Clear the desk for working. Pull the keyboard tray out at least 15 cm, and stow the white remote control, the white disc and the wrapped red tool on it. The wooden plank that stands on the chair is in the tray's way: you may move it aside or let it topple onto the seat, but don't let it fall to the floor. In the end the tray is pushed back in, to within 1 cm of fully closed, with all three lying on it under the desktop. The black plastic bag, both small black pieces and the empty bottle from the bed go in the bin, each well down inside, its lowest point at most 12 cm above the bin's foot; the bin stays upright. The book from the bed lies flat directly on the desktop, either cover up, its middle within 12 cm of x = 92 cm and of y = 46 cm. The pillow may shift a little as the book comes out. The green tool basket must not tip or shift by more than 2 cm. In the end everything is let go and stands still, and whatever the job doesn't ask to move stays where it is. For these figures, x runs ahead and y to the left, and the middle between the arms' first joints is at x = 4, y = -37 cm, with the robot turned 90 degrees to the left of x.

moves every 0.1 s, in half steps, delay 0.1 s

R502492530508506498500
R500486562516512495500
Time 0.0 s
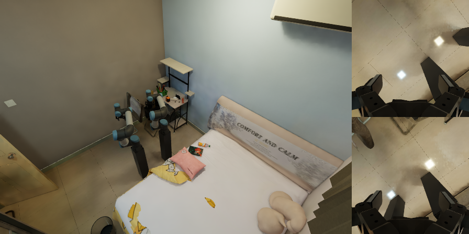C542 R398905759499600501600501500085 L304904680501600503600499495085

R502474613528524490500
R504464655539532487500
R505456687548540483500
R506452706553544481500
R505448717556546481500
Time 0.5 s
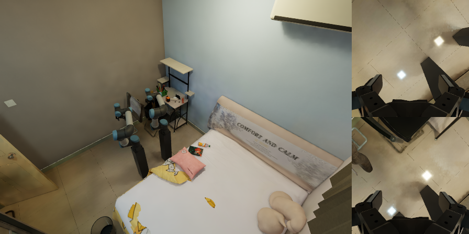C542 R399901776505599516599497487085 L304904680501600503600499495085

R504446721558546482500
R505446724559546480500
R504446726559548480500
R504446721558546482500
R503448716556546481500
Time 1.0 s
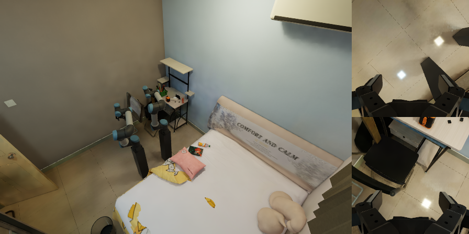C542 R400892810522588541592495462085 L304904680501600503600499495085

R504456685550540484500
R501464656542534486500
R501476606528522490500
R500486566517514493500
R499494536509508496500
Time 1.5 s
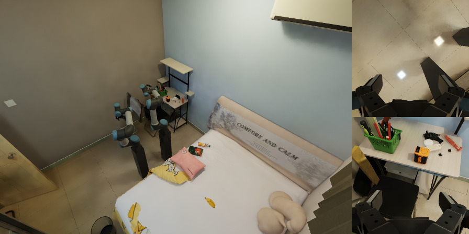C542 R400886836538574555583499444085 L304904680501600503600499495085

R498498517
R498500508
R498502504
hold
hold
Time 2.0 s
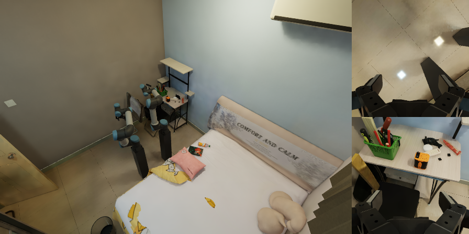C542 R400885839541572556581500442085 L304904680501600503600499495085

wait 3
R498516524502488501500
R496534553502476501500
R493562596504456502500
R491586634504440500500
R490604661506428501500
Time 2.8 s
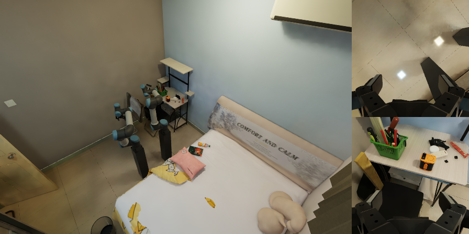C542 R399889845535572560586501449085 L304904680501600503600499495085

R489614679507420499500
R490620688507418499500
R490624693510416499500
R490624693510414499500
R490624693510414499500
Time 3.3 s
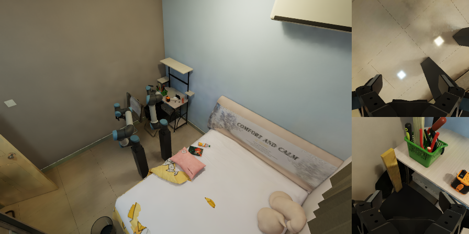C542 R396906871507570571599502488085 L304904680501600503600499495085

R490622693510414499500
R490622693509414500500
R492620689509416500500
R491618687509416500500
R494602661509428500500
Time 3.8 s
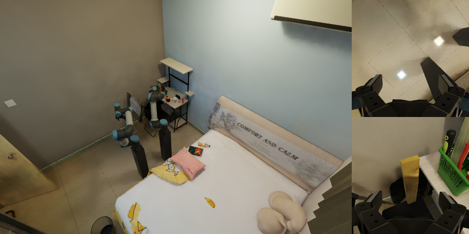C542 R394924901475567570595501532085 L304904680501600503600499495085

R497588635506440501500
R500562591504458500500
R503540557502474501500
R506524531502486501500
R506512515500494500500
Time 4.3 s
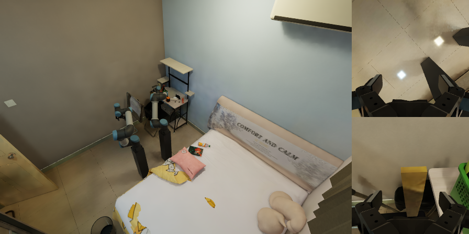C542 R392936919456565562581500558085 L304904680501600503600499495085

R507508508
R507504504
R505504503
R504502500
hold
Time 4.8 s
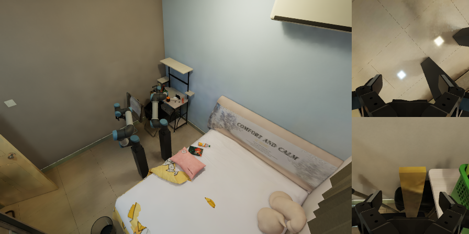C542 R393937920454565561580500560085 L304904680501600503600499495085

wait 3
R485516524
R471530545500498500500
R455548569
R443560583500496500500
R439566583
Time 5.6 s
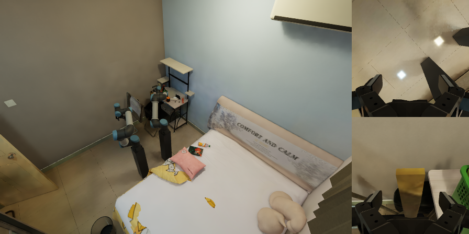C542 R391940925454565561580500560085 L304904680501600503600499495085

R439568578
R442566569
R445564563
R457548545
R470534529
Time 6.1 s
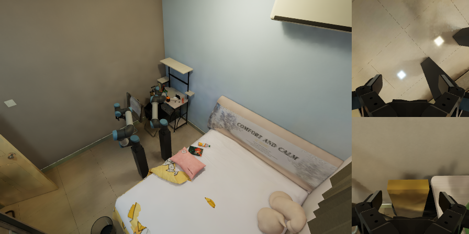C542 R383950936454565561580500561085 L304904680501600503600499495085

R481520515500498500460
R487510507500498500460
R490506501500498500460
R491502500
R494500499502498501460
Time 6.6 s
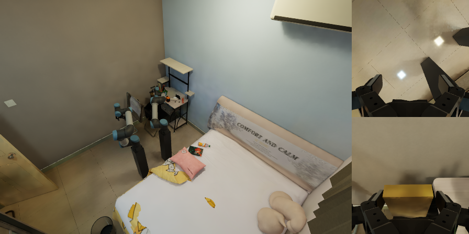C542 R381953939453565560579500561069 L304904680501600503600499495085

R496500498500500500460
R498498499500500500460
R499500497500500500460
R501500498
hold
hold
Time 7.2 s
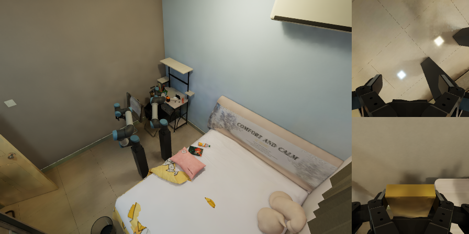C542 R380953939453564560579500561063 L304904680501600503600499495085

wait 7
R493484492
R485470485
R464470462
R441472441
R425478425
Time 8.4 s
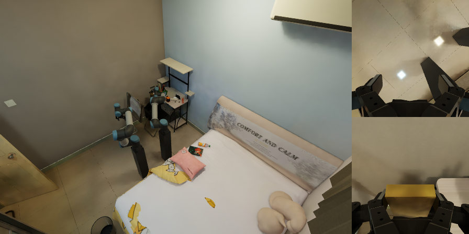C542 R378952937453565560579501561063 L304904680501600503600499495085

R413482414
R408484409
R407484408
R422490421
R436498438
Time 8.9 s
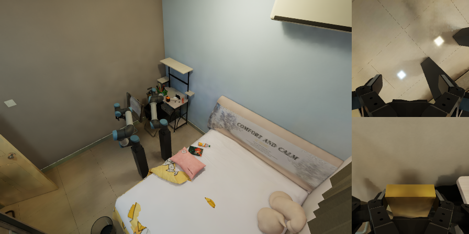C542 R366951924453565559579501561063 L304904680501600503600499495085

R457506458
R472514476
R484508487
R491502495
R495500497502500501522
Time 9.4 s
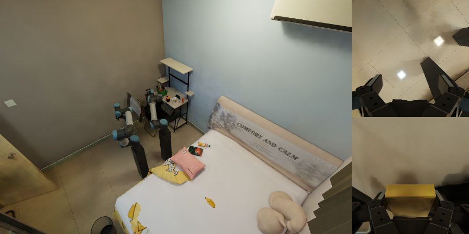C542 R360953918453565560579500561063 L304904680501600503600499495085

R496500500502500501522
R496500500502500501522
R496500500502500501522
R496500500500500500522
R497500501500500500507
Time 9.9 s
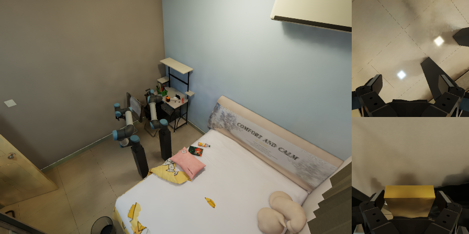C542 R359953917453564560579500561081 L304904680501600503600499495085

hold
hold
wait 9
R517480482
R532462463
R555444437502500496500
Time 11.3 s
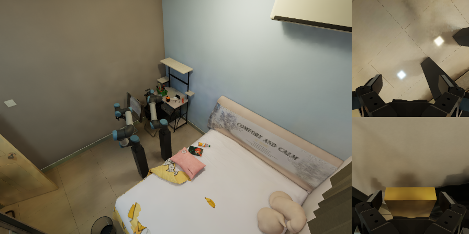C542 R359953917453565560579500561085 L304904680501600503600499495085

R572430419506502494500
R602440396511504483500
R627456380517506473500
R652478369522508460500
R670496360527510451500
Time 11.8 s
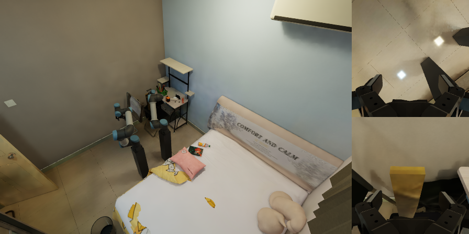C542 R371946905458565563580493560085 L304904680501600503600499495085

R679510356531512444500
R685516353533512440500
R687526354532514438500
R689532355533514436500
R688544361534514434500
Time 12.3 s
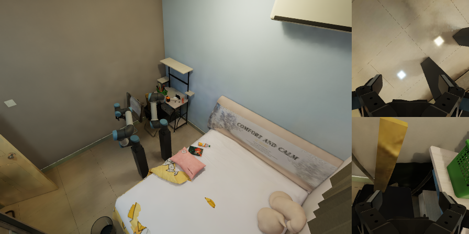C542 R397949884480564574576462553085 L304904680501600503600499495085

R688554366536516431500
R687570374538516430492
R684584380538516427492
R680602391539516425482
R677616398540516424482
